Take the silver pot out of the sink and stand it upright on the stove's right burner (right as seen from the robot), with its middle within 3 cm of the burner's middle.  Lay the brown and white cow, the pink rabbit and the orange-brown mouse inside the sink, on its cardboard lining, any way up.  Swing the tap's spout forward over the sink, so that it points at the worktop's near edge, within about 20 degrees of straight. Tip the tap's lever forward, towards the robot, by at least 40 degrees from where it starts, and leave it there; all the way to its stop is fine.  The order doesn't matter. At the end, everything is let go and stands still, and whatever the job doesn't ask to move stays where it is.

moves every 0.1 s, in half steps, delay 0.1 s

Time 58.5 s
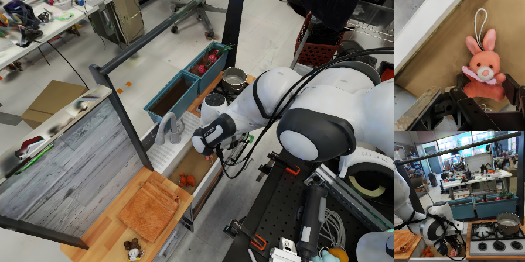C558 R510734373497600502402497482052e558583310

hold
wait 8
R500472500
R500448500
R500404498500500500505
R506368493499500498505
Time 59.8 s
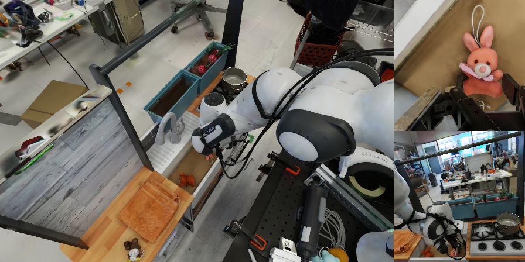C558 R509732374497600503402497482052e557581309

R498352465497500495511
R489350436495500495506
R479386409495500495506
R474424393497500495500
R475456391
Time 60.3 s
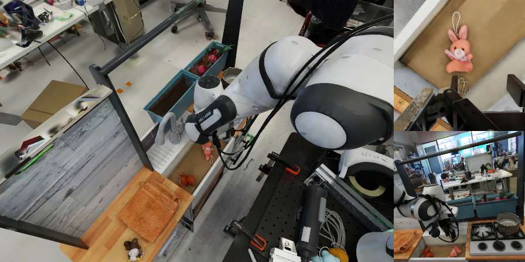C558 R503710370497600502402497482064e556563305

R489478417
R487484427
R481480432500502498500
R470476427
R475478441
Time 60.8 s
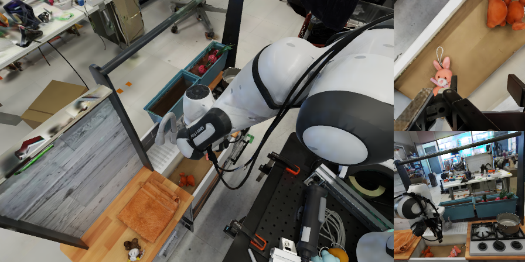C558 R497707354499600499402499482064e552557297

R472476436
R471476431
R467474424502500499500
R476478439
R472476436
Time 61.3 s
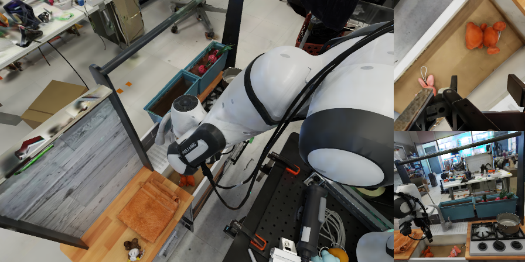C558 R489704342500600499402500482064e548554291

R471476431
R467476424
R478478439
R477478435499502498500
R475476432
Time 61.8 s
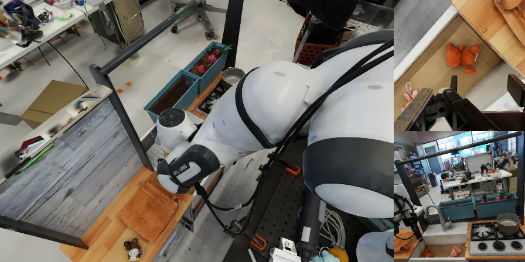C558 R481702330500600500402500482064e545552283

R469474425
R475476441
R472478438500500498505
R470478435500500498505
R462478427
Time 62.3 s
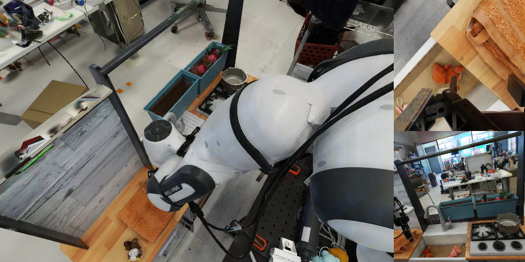C558 R474700317501600499402501483067e543551276

R468480443
R465480440500500498500
R461480439
R455480432
R464482446499500498500
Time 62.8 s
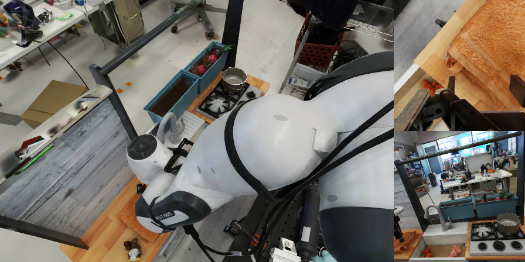C558 R467697305502600499402501482070e541550270

R463482442
R459484439
R452484433
R460488445
R457490440
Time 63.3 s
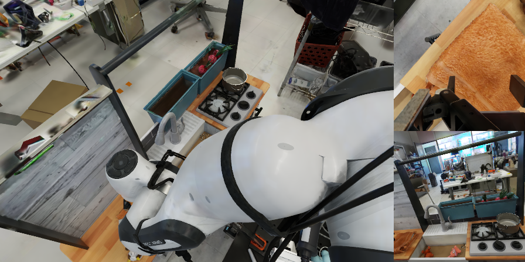C558 R460694292503600498402502482070e540550264

R455492438500500498500
R448492432
R457496447
R457500448
R460502453
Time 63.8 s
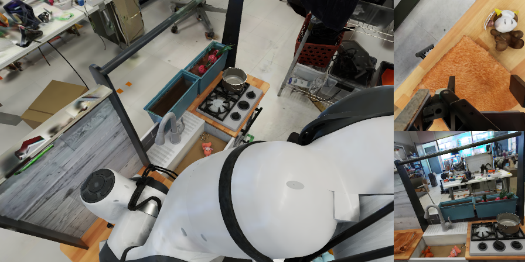C558 R453691280504600497402503482070e539551258

R461502458
R462502460
R467504465500500498500
R475506477
R478506482
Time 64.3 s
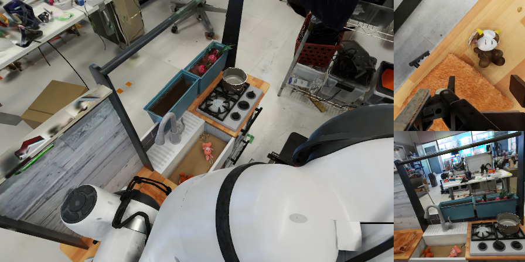C558 R448690272504600497402504483070e538553255

R479506487
R479506485
R479506483
R480506481
R482506481
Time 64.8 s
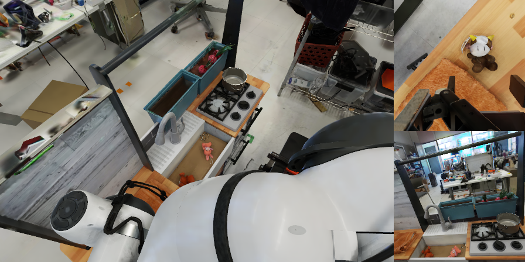C558 R445689269505600497402504483070e538555254

R485506486
R488506491
R489506495
R490506498
R492506498
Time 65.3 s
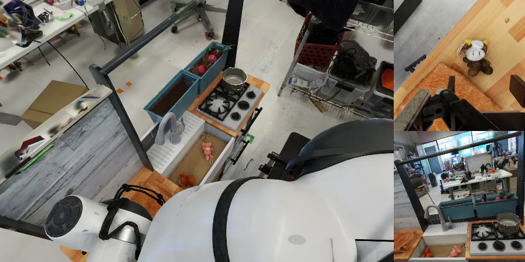C558 R444689267505600497402504483070e537556253

R496506499
R498504500
hold
hold
hold
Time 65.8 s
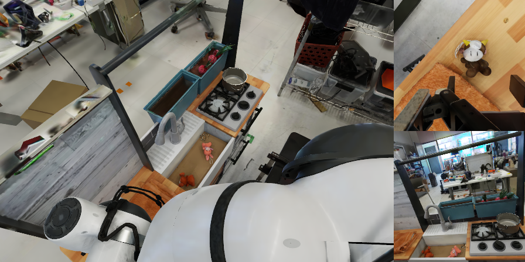C558 R443690267505600498402504482070e537558253

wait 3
R503520497498496500500
R505542497498492500500
R505566495498486500500
R500578492498482501500
R494572492497482503500
R487564495496486507500
